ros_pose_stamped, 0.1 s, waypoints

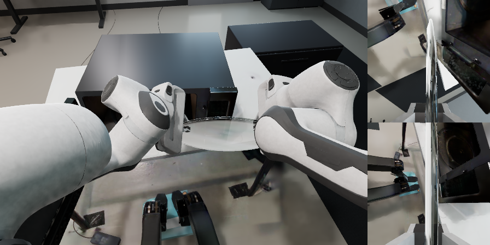R 412 -288 368, 42 16 -89, 90 -22 38, 6. L 476 -91 325, 15 -66 -73, 90 -22 38, 6. Camera 11 -8 854, 67 -10 -74, -15 -99 0
right_pose: {position: {x: 0.4118, y: -0.2878, z: 0.3683}, orientation: {x: 0.749, y: 0.622, z: 0.217, w: 0.073}}
right_gripper: {position: 0.0057}
left_pose: {position: {x: 0.4760, y: -0.0907, z: 0.3250}, orientation: {x: 0.768, y: 0.526, z: -0.135, w: 0.339}}
left_gripper: {position: 0.0058}

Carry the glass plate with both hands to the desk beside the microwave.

right_pose: {position: {x: 0.4136, y: -0.3204, z: 0.3661}, orientation: {x: 0.758, y: 0.615, z: 0.206, w: 0.069}}
right_gripper: {position: 0.0000}
left_pose: {position: {x: 0.4797, y: -0.1256, z: 0.3204}, orientation: {x: 0.769, y: 0.527, z: -0.140, w: 0.333}}
left_gripper: {position: 0.0000}
